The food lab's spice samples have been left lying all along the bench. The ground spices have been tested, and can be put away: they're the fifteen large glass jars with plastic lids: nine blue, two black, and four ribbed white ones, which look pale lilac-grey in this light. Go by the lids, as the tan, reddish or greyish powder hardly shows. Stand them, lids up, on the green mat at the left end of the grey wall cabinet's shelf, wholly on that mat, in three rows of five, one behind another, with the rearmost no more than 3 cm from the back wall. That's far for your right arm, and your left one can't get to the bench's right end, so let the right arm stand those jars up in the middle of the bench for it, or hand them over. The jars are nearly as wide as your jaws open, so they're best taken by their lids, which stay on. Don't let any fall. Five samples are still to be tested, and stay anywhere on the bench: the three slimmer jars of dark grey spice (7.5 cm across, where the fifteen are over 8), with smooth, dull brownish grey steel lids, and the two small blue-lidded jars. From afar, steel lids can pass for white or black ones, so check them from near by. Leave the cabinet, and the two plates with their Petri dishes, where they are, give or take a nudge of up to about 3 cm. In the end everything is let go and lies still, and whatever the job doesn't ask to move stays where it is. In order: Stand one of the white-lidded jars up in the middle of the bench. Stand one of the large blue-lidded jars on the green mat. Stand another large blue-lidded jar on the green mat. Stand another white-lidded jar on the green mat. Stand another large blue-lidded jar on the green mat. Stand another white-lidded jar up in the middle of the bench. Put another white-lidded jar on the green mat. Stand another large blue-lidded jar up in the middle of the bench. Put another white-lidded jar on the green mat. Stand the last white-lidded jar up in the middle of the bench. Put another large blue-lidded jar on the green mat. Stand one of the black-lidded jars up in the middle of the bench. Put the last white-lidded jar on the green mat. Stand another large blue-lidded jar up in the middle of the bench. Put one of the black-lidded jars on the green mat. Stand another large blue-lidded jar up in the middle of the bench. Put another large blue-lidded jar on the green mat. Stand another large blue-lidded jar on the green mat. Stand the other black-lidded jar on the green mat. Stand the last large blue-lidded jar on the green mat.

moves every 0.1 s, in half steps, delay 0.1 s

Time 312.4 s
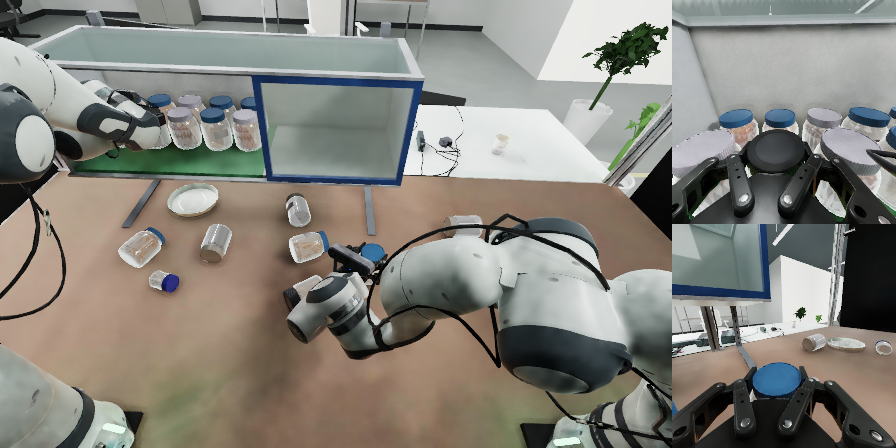C545 R537678403559515579580500440070e570584303 L359621489502527596600501497080e386550334

R496512500
R496512500
R498512500 L502504498
R500510500 L500506496
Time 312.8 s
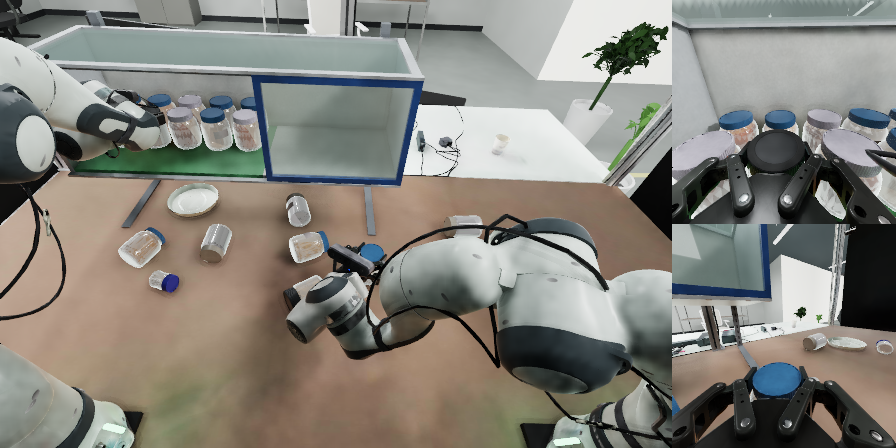C545 R536679403558516580581500441070e570585303 L359621490503525597600501497080e386550334

R502508500 L500504496
R504506500 L500502496
R504504498 L500502496
R504504498 L500502496
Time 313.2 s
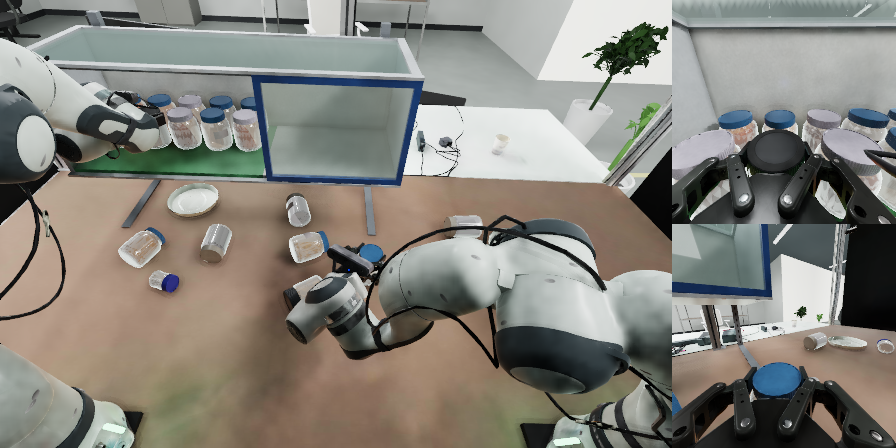C545 R536679403558516580581500441070e570585303 L359621490503525597600500496080e386550334

R504504498 L500502496
R504504496 L500502496
R504504496 L500502496
R504504496 L500502496
R504504496 L500502496
R504504496 L500502496
R504504496 L500502496
R504504496 L500502496
R504504496 L500502496
R504504496 L500502496
R504504496 L500502496
R502504496
R502504496
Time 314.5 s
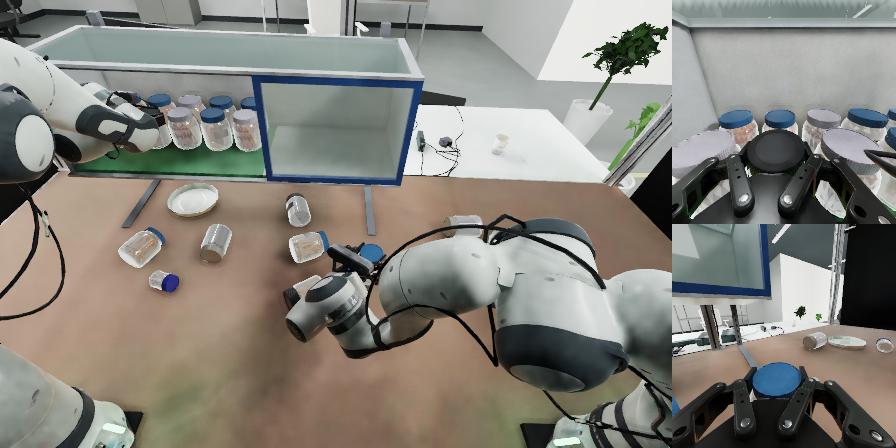C545 R536679403559516579580500440070e570585304 L359621489503525597600500496080e386550334

R502504498500500500519 L500502500498500500514
R502504498500500500519 L502502500498500500508
R502504498500500500519 L502502500498500500508
R498498502502498498507
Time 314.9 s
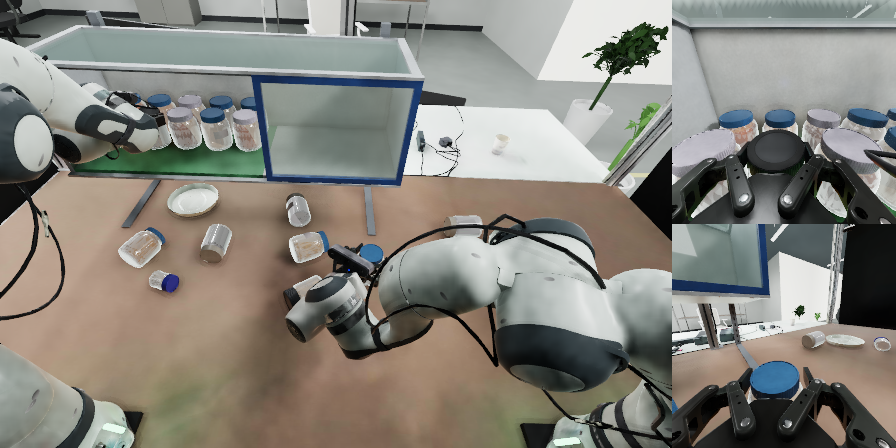C545 R537680402560518578580500439088e570585304 L359621489504525597600500496087e386550334

R498494506
R498492508
R498492508 L498496502
R498492508
R496492506
